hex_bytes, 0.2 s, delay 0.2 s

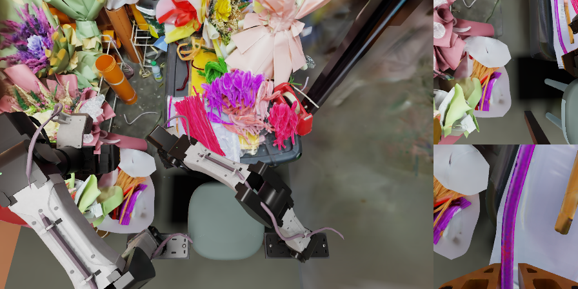R -151 812 254, -28 93 23, 90 17 40, 9. L -304 558 181, 1 90 43, 100 0 0, 94. Camera 869, 1 94 35, 100 -1 0

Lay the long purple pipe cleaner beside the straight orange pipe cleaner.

800800800800800800FFF800800800800800800000
